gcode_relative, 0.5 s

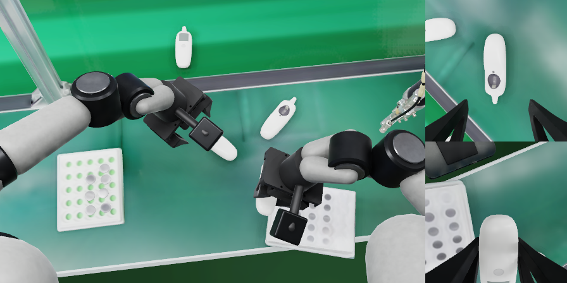R 272 -100 112, 0 38 -93, 32 87 36, 36. L 426 12 98, 5 -39 -92, -63 70 -33, 61. Camera 11 20 860, 45 -4 -89, -10 -100 0

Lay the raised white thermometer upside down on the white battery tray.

T1 G91 G1 X-15.8 Y-50.5 Z-14.2 A-9.6 B-0.1 C0.5 S23.8
T2 G91 G1 X14.3 Y-17.7 Z-11.1 A7.9 B1.1 C1.8 S62.1
